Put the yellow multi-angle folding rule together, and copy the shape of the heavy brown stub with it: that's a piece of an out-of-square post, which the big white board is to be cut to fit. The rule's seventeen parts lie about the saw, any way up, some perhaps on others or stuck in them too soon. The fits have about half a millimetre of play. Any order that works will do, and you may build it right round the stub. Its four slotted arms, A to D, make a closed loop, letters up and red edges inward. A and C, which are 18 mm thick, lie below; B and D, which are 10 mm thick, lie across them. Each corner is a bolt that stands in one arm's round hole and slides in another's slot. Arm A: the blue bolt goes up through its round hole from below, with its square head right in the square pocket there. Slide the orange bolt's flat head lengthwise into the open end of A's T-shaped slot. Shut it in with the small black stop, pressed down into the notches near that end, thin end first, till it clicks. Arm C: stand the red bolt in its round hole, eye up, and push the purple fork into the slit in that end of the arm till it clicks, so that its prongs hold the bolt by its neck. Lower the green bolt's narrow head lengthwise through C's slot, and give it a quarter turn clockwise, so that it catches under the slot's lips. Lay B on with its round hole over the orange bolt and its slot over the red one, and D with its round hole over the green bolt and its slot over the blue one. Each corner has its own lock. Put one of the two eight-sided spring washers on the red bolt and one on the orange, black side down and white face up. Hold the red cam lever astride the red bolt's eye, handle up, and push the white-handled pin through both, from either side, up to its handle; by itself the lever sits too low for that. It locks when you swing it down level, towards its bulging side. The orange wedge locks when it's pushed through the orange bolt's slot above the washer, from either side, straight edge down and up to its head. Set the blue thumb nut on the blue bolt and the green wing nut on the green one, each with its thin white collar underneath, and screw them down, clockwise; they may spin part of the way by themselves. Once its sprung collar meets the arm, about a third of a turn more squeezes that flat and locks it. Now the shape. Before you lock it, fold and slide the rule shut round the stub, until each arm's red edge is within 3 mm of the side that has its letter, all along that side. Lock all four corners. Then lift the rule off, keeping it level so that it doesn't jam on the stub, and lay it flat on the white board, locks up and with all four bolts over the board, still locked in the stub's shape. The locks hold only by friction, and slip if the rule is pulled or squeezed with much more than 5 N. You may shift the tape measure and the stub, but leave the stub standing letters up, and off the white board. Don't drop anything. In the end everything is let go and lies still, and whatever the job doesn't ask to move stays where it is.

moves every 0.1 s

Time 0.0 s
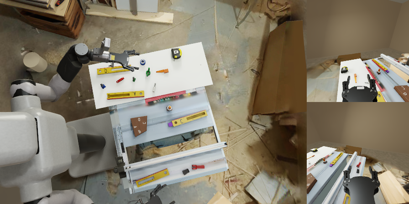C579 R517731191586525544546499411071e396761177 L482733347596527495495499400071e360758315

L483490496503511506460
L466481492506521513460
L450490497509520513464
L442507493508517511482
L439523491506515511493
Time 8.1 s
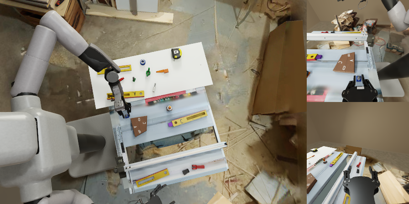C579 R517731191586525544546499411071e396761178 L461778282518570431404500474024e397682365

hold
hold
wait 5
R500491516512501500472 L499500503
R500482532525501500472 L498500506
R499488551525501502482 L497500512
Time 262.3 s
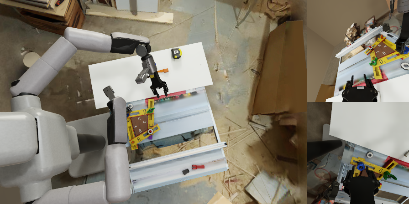C579 R460770284499600501587500549044e465681206 L512760307537555425413549493041e415692356

R502480495503488499500e498472490 L474468488505479515500
R502475490505477499500e497465481 L463473482505479515500e449472525
R507475476505471497500 L453481477505479516500e451484520
R508478466506469497500 L449483472504479515500
R508486454505469497500 L445490470504480515500
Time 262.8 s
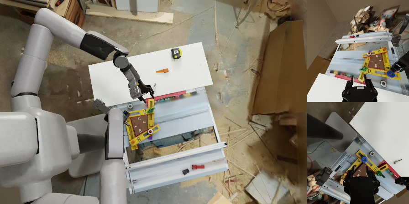C579 R460760274499600510555492583044e463669192 L492752300544575450413524458041e394679366

R509491449506469497500 L444495471505481515500
R507499445506469498500 L446501473506481515500
R507504443506469498500 L447506473506480515500e505508500
R505510446506470499500 L453513476506480516500e520508496
R505514450506471499500 L457519476505481517500
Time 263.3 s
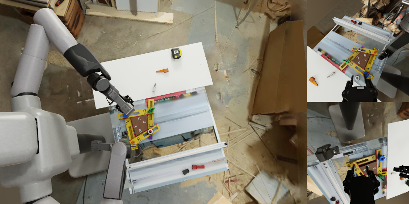C579 R463762248495598519497481598044e457669163 L467755289536590474432506427041e394680366

R503519459505472499500 L469526483506480518500
R501522467505473500500 L477531488507478519500e550489476
R498526479505474500500e495527480 L489529495506487511500
R498527486504477500500e499529488 L500522498503498502500
R495524496503488501500 L500512500
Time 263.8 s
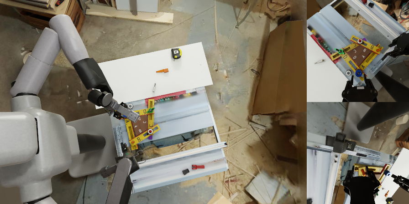C579 R464773236488597523453474584044e453678151 L460766285523596487449501414041e408678360

R496522500501497501500 L498505500
R498512501
R498504500
hold
hold
